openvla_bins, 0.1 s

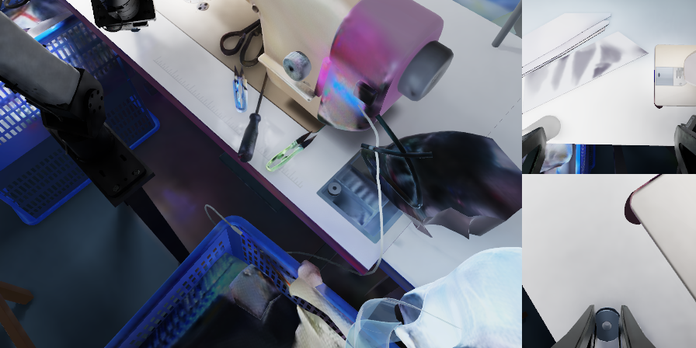R -246 -292 752, -11 -2 99, 98 -17 11, 19. L -349 -583 594, 33 10 94, 73 60 -33, 98. Camera 559, -2 -45 -89

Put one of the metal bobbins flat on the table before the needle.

128 128 130 129 128 128 39 128 128 128 128 128 128 255
